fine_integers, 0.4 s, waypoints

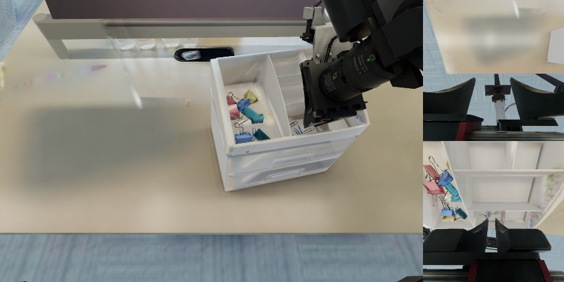R 313 -195 198, 41 7 -91, 17 -99 0, 17. L 269 352 312, 47 -1 -88, -1 -100 1, 87. Camera 53 -4 550, 52 -1 -85, -1 -100 0
31319,-19486,19824,-30208,-2621,-6617,1670,26932,35226,31217,30371,-66,7607,8700

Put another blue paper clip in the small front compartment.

30361,-13479,21824,-30128,-2720,-6785,0,26939,35221,31234,30365,-69,7621,8700
